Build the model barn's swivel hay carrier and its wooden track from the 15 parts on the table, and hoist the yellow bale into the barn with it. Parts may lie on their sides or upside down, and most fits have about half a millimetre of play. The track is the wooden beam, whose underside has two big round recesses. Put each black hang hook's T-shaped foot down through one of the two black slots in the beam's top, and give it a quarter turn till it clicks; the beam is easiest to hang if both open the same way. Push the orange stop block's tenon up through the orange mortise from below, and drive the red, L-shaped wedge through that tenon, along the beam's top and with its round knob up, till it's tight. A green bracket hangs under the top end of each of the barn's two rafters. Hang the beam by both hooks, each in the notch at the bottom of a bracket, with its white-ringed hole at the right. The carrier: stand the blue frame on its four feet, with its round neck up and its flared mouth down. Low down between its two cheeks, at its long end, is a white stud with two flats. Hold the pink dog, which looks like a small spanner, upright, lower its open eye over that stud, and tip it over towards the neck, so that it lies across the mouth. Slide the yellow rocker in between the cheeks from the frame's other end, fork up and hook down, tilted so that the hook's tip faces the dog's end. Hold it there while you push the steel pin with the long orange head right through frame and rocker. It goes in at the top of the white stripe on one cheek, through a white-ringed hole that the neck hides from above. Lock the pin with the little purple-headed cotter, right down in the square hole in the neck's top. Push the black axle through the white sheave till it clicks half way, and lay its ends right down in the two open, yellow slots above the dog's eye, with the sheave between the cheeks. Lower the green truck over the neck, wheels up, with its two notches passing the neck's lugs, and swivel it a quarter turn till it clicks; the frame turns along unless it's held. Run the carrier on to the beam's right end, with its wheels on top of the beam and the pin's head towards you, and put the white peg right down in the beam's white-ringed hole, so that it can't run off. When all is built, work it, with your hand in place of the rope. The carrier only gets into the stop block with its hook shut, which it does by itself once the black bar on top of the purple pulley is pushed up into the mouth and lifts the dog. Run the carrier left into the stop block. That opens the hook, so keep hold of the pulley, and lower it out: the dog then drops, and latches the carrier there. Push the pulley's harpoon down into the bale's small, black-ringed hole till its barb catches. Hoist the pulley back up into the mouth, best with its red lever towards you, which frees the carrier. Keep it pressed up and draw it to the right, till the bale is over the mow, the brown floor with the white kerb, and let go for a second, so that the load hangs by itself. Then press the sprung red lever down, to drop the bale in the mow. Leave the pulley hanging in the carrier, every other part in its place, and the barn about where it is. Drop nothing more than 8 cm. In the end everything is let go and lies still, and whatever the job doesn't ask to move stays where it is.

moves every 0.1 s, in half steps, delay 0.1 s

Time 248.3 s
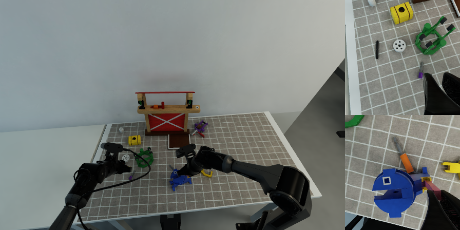C549 R522700335490597522593502536008 L446686337510587548598499482018

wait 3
R496500498500498500494
R494500495499496498494
R492504493
R494508495
R496510498
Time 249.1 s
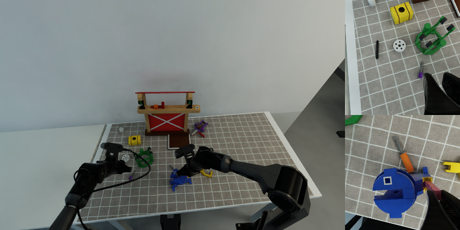C549 R521701335491597522593501537008 L446686337510587548598499482018

R496514498
R497516500
R499518498
R499518498
R500520497
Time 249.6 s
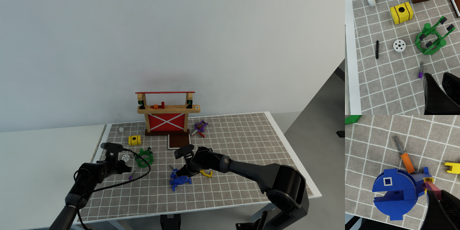C549 R521702335491597521593500538008 L446686337510587548598499482018

R502522499
R503522498
R502522499
R502524496
R503522498
